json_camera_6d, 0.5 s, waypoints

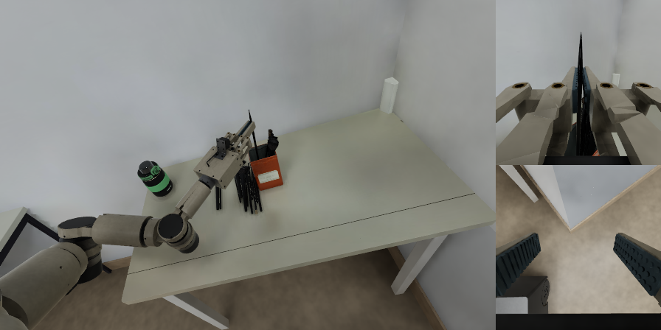R 662 537 434, 44 32 84, 84 20 -51, 76. L 3 -100 626, 52 -74 43, 81 27 -52, 5. Base. Head 32 50. Camera 624, -25 -67 -70
{"right": {"position": [0.662, 0.537, 0.434], "rotation": [0.330, -0.926, 0.181, 0.835, 0.197, -0.514], "gripper": 0.076}, "left": {"position": [0.003, -0.100, 0.626], "rotation": [-0.265, -0.620, -0.739, 0.815, 0.266, -0.515], "gripper": 0.005}, "base": [0.000, 0.000, 0.000], "head": [0.559, 0.870]}

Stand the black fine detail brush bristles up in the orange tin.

{"right": {"position": [0.662, 0.537, 0.434], "rotation": [0.329, -0.927, 0.181, 0.835, 0.196, -0.513], "gripper": 0.076}, "left": {"position": [0.024, -0.056, 0.676], "rotation": [-0.248, -0.641, -0.727, 0.815, 0.267, -0.514], "gripper": 0.000}, "base": [0.000, 0.000, 0.000], "head": [0.557, 0.870]}
